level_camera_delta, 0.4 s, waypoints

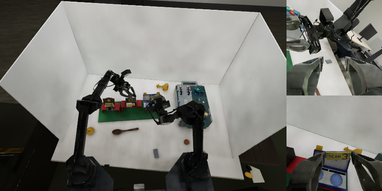R 87 905 621, -18 19 96, 96 -17 22, 55. L -60 813 561, 72 20 -67, -42 -64 -65, 42. Camera 1059, 0 82 57, 100 -1 0

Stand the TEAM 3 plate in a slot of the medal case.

R511541517491515514459 L501500499500500500501
